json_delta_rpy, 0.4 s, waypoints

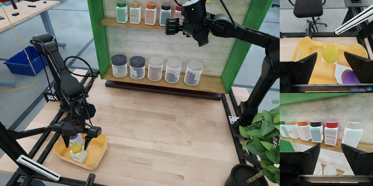R 189 -98 459, 95 28 -16, 28 -96 0, 57. L -262 278 87, -58 0 -82, 0 100 1, 74. Camera -593 -34 717, 74 11 -66, 16 -99 1

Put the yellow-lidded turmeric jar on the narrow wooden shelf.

{"right": {"position": {"x": -72.3, "y": -39.9, "z": -50.3}, "rotation": {"roll": -0.7, "pitch": 1.9, "yaw": 25.9}, "grip": 0.92}, "left": {"position": {"x": -4.1, "y": -1.0, "z": -4.8}, "rotation": {"roll": -0.1, "pitch": 0.1, "yaw": -0.6}, "grip": 0.32}}
